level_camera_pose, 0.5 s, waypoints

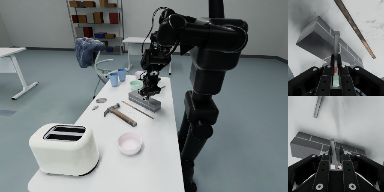R 43 482 995, -16 93 -34, 92 1 -38, 18. L 22 475 852, -7 88 47, -99 1 -16, 8. Camera 572, 0 48 88, 100 0 0
R511621499484593466592501462018 L506619463493588547401501484008

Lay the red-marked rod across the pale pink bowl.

R508621495475593472576500435018 L500619465478588542411500454000
